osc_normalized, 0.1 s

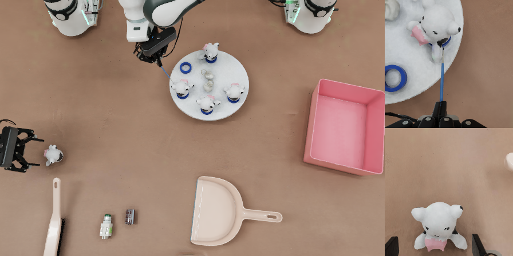R 619 -537 81, -8 50 -86, 99 -7 -13, 84. L 299 -114 158, 19 15 -97, 63 -77 1, 3. Camera 871 32 1047, -34 -2 -94, 0 100 -2

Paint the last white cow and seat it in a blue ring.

[-0.004, 0.041, -0.062, 0.000, 0.000, 0.000, -0.90, -0.011, -0.007, 0.102, 0.002, 0.001, -0.006, 1.00]
